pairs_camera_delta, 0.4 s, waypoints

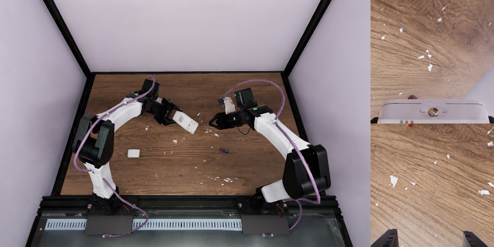R 128 -3 931, -60 14 79, 78 -10 62, 37. L -37 -34 984, 74 24 63, 48 -85 -23, 53. Camera 946, -1 -52 -85

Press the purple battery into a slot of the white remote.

R: position x=+34 y=+71 z=+30 rotation rx=-5.6 ry=+16.7 rz=-42.0 grip=-7 | L: position x=-14 y=+71 z=+51 rotation rx=-21.1 ry=-27.3 rz=+15.1 grip=-41
